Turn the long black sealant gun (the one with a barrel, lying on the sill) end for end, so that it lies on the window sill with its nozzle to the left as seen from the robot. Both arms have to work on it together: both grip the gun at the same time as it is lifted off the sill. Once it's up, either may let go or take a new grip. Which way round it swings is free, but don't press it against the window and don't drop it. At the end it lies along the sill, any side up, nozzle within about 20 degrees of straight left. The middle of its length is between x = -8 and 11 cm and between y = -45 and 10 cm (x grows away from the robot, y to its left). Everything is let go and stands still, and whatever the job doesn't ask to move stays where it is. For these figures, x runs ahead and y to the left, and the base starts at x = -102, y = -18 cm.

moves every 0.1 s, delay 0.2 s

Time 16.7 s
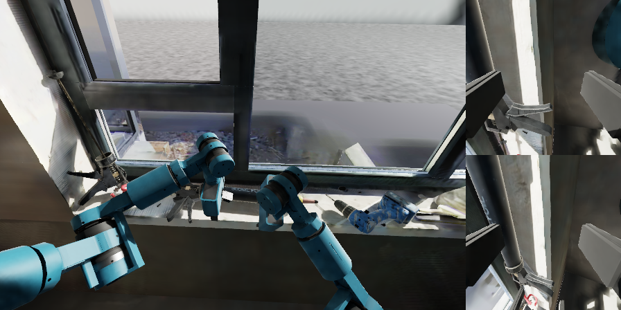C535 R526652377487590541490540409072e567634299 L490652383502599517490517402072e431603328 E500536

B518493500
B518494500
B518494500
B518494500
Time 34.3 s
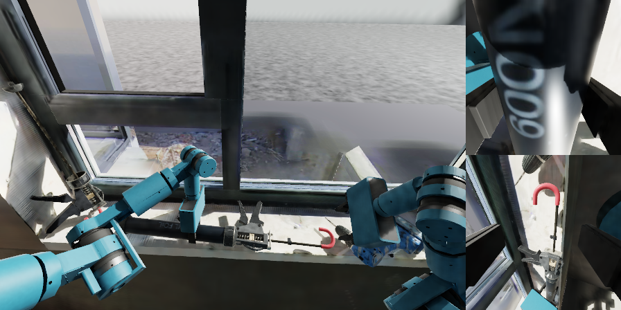C536 R575630346488591540488539408071e614629303 L467670365497599483510517598054e424608320 E500536

L500503499e491496505
L500502500e489494506
L498502501
L499503500
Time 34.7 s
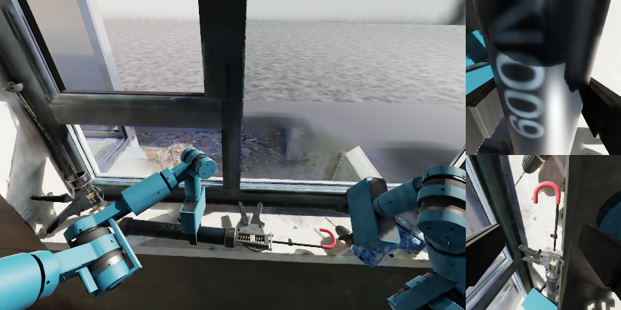C536 R576630346489591540488539409071e615628303 L468671364498598483510517598054e423608321 E500536

L500502500
L500502500e493496504
Re506498501 L500503500e492495505
Re506497501 L498503500
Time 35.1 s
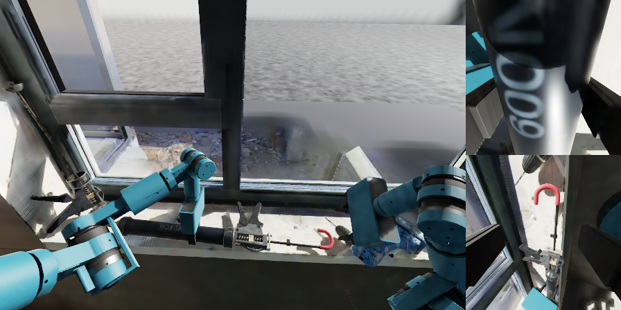C536 R576630346489591540488539409071e616628303 L468672364498598483510517598054e422607322 E500536

L499502500
hold
hold
hold
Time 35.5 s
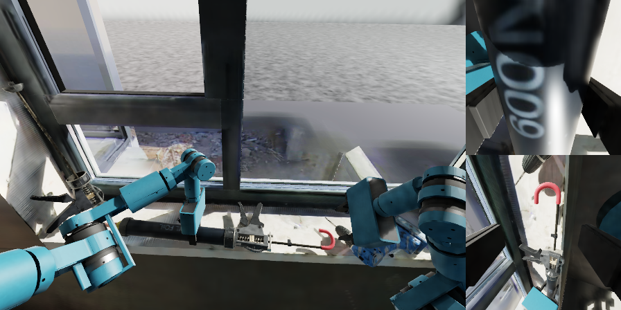C536 R576630346489591540488539409071e617627303 L468673364498599483511517598054e421606323 E500536

hold
L500501499500499500519
L500501500500499500519
L500500500500500500516
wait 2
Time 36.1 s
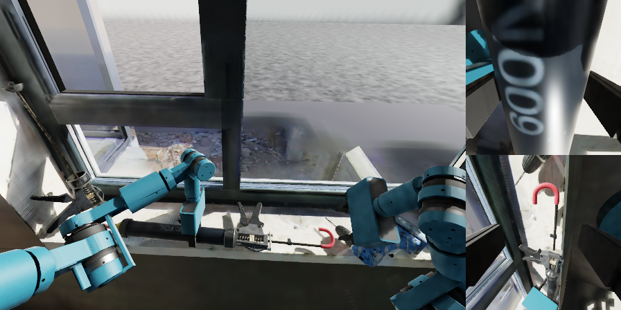C536 R576630346489591540488539409071e617627303 L468673365498599483509517598072e420606323 E500536

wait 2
L500496501
L500492501
L500489501
L501487502
L501492501
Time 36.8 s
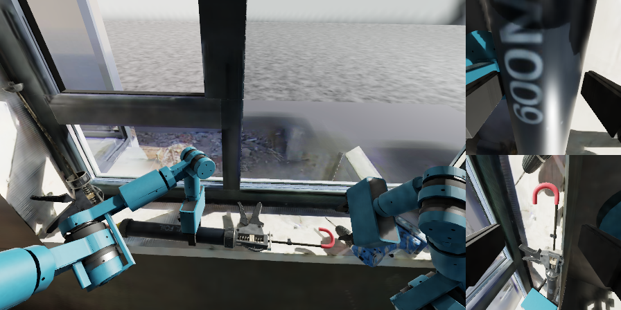C536 R576630346489591540488539409071e617627303 L468671365498599483510517598072e420605323 E500536

L500492500
L500488500e495491505
L500492501e495491505
L498491501
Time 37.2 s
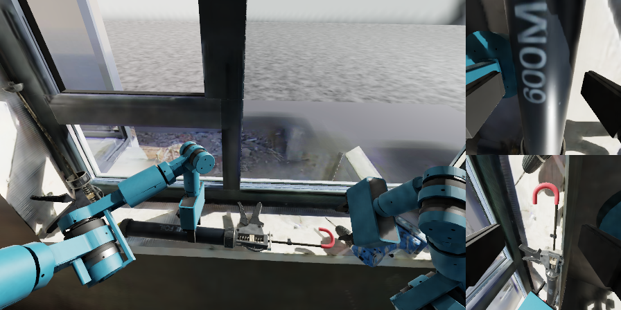C536 R576630346489591540488539409071e617627303 L468666365498599483509517598072e420603324 E500536

L500487499
L500492500
L500493499
L500488497
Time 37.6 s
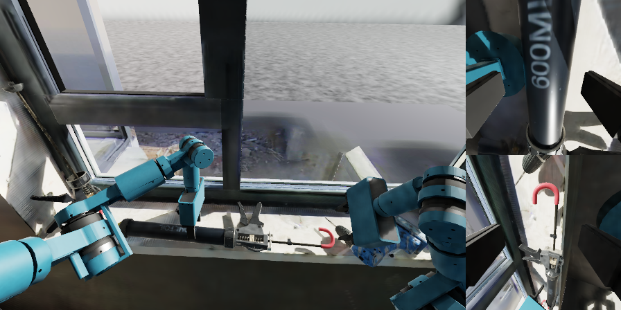C536 R576630346489591540488539409071e617627303 L468662365498599484510517598072e419600326 E500536

L500492498
L500493498
L500489496
L500493497
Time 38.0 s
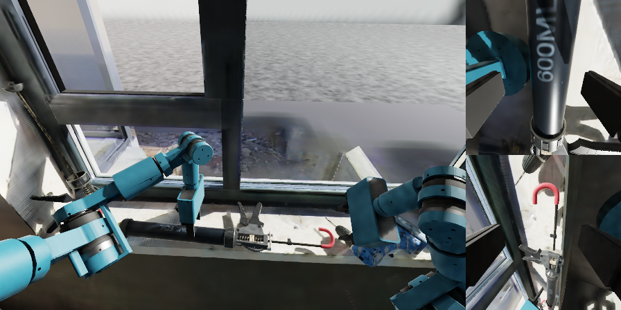C536 R576630346489591540488539409071e617627303 L468658364498599484510517598072e419599326 E500536

L500493496
L500489494
L500493497
hold
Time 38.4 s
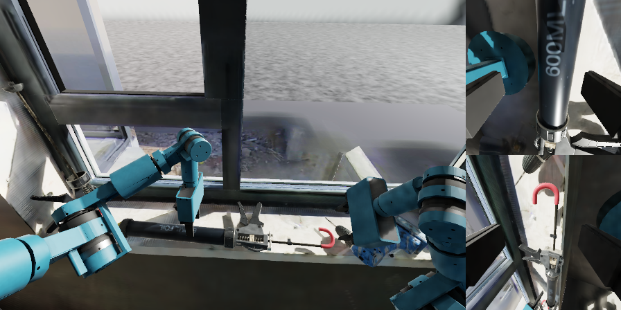C536 R576630346489591540488539409071e617627303 L468654362498599483509517598072e418599326 E500536

hold
hold
hold
hold
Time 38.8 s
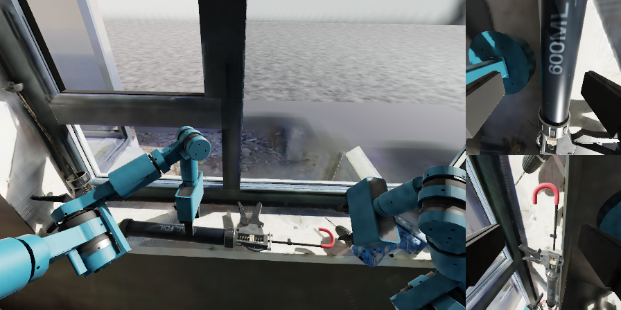C536 R576630346489591540488539409071e617627303 L468653362498599484510517598072e418599326 E500536

hold
hold
hold
hold
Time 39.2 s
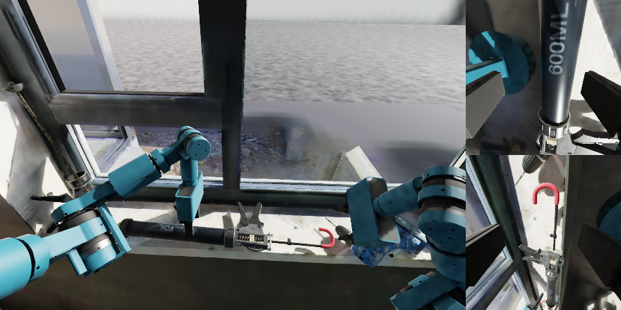C536 R576630346489591540488539409071e617627303 L468653362498599483510517598072e418599326 E500536

hold
hold
hold
hold
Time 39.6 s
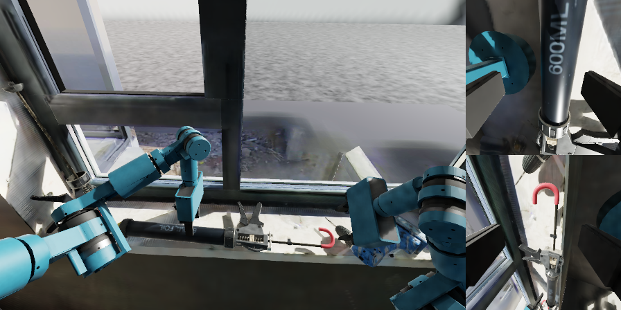C536 R576630346489591540488539409071e617627303 L468653362498599483510517598072e418599326 E500536

hold
hold
hold
hold
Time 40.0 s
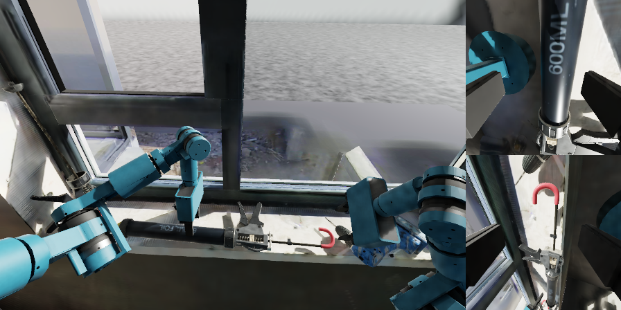C536 R576630346489591540488539409071e617627303 L468653362498599483510517598072e418599326 E500536

done
